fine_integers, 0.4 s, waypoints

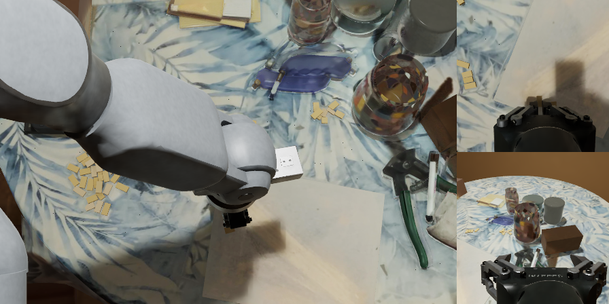R 306 -330 186, 80 23 -56, 28 -96 1, 102. L 342 29 15, -1 0 -100, -97 -23 1, 9. Camera 136 31 1041, 29 0 -96, 1 -100 0
30610,-32996,18593,-26392,-3894,-14039,10180,34172,2904,1457,24585,-19523,-154,855

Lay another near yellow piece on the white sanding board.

30610,-32996,18592,-26392,-3894,-14039,10180,34488,2730,1447,24496,-19643,-121,2028
